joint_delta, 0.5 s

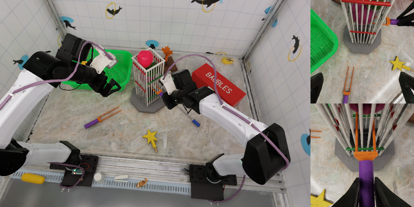R joints 36 78 56 -28 -6 -6, 290 -73 161, 46 45 -76, 69 -72 0, 18. L joints -27 70 83 -66 11 11, 252 144 298, 45 -44 -78, -66 -75 3, 95. Camera -156 -47 829, 52 2 -85, 8 -100 2

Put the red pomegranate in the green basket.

R500500500500500500482 L402722850408399396501
